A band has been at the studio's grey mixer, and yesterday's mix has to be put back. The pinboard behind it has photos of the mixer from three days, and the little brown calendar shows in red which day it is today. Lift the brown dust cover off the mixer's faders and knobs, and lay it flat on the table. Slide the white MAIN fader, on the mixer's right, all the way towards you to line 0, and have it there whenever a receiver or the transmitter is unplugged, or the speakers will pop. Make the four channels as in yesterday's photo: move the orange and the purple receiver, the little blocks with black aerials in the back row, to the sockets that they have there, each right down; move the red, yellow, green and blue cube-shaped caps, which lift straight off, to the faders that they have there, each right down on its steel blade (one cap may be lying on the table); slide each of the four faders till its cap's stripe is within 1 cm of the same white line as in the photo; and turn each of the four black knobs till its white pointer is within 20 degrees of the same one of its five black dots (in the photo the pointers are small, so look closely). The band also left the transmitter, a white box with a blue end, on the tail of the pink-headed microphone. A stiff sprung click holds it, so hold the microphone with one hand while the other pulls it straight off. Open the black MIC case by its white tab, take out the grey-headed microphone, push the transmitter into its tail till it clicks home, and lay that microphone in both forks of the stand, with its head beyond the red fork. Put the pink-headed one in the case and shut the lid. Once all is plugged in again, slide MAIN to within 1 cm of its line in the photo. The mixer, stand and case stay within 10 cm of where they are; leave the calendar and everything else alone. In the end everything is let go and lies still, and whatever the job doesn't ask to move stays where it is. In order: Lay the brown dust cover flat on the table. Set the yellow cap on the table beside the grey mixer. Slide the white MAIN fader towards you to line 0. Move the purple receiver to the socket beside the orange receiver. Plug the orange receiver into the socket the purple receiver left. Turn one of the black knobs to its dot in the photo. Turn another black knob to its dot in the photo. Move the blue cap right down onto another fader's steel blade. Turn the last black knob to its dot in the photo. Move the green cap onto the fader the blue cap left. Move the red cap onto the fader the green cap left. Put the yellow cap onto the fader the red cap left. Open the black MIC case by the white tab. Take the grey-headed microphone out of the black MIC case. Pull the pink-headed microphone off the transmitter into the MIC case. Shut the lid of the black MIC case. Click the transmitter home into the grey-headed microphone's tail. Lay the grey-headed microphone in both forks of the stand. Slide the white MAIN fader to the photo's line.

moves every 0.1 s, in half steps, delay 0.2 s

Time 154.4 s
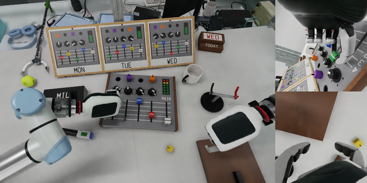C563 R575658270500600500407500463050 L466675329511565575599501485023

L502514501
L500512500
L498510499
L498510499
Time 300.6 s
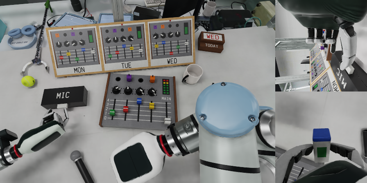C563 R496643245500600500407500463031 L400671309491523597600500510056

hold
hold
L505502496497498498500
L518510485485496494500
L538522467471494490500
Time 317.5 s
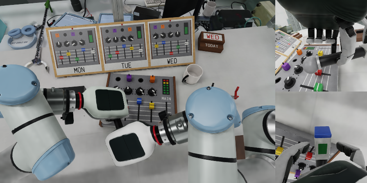C563 R487650266487595529408500461055 L475653294501600498593500538029

R501474491
R501474491
R502474492
R502472492
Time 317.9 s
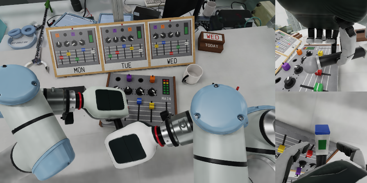C563 R487646265487595529408500461055 L475653294501600498593500538029

R500486496
R499494497
hold
hold
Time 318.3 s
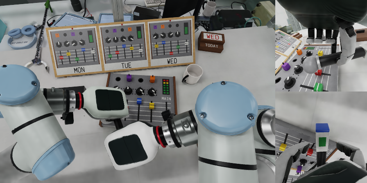C563 R488643264487595529408500461055 L475653294501600498593500538029

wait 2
R506500494498500499500
R522502485492500498500
R529502482489500496500
R523502488493500496500
R506500497
R500500500
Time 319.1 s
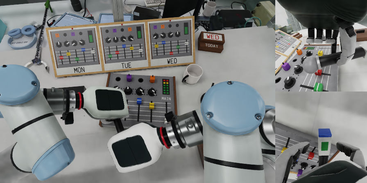C563 R491643261489596525408499461055 L474653294501600498593500538029

hold
hold
R526502483490502497500
R582504443469502489500
R635502407451504481500
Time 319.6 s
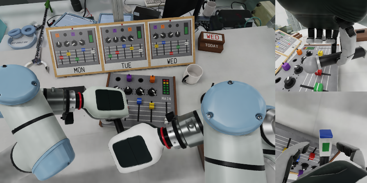C563 R492643261489596525408500461055 L474653294501600498593500538029

R631498414454504480500
R573496454477504489500
R522498490493502496500
R502502501
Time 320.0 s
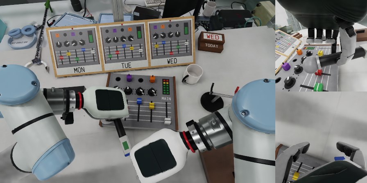C563 R511643247499600501407499463055 L474653294501600498593500538029

hold
hold
hold
L502520480500506500490
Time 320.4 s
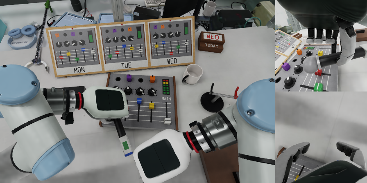C563 R512642247500600500407500463055 L474653294501600498593500538029

L509568429502516501490
L516622361503530502490
L514648312505538503490
L508634311504538500490
L502590358503526499490
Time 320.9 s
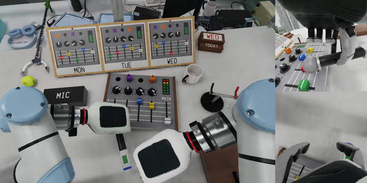C563 R512643247500600500407500463055 L476667279500600500596500527029

L499542430503512499490
L499510481
hold
hold
